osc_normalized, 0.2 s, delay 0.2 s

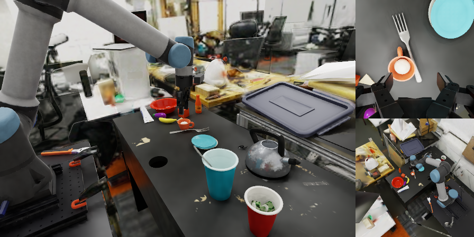R 614 80 114, -11 -1 -99, -73 -68 9, 70. Camera 206 -642 462, 42 80 -43, 87 -49 -9

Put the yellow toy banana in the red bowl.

[-0.060, 0.199, -0.039, 0.015, -0.036, -0.030, -0.64]
